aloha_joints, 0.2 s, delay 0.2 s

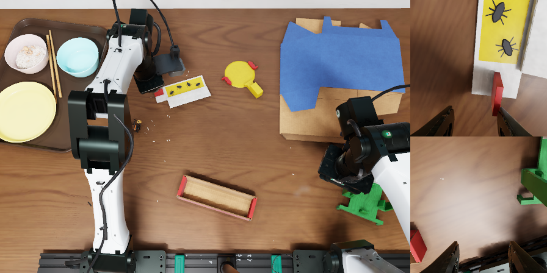R joints 9 71 58 -77 0 34, 184 -228 153, -1 -1 -100, -45 -89 1, 36. L joints -5 135 111 -62 3 63, 473 204 45, 7 -6 -100, -93 -37 -5, 32. Camera 18 52 908, 33 1 -94, 0 -100 -1
[-0.094, 2.354, 1.938, -1.076, 0.061, 1.107, 0.36, 0.154, 1.244, 1.010, -1.346, 0.006, 0.593, 0.40]

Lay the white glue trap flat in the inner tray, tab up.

[-0.101, 2.369, 1.894, -1.056, 0.136, 1.139, 0.35, -0.358, 1.423, 1.163, -1.344, 0.003, 0.005, 0.40]
